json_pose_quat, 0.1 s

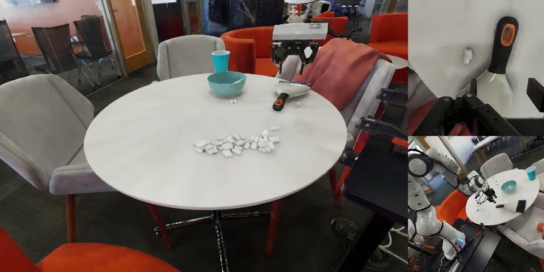R 480 -103 132, 5 -19 -98, 94 35 -2, 63. Camera 184 625 371, 60 -58 -55, -73 -68 -7
{"arm": {"position": [0.480, -0.103, 0.132], "rotation": [0.077, 0.567, 0.817, -0.064], "gripper": 0.063}}

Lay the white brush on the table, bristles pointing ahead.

{"arm": {"position": [0.495, -0.110, 0.113], "rotation": [0.085, 0.592, 0.799, -0.064]}}
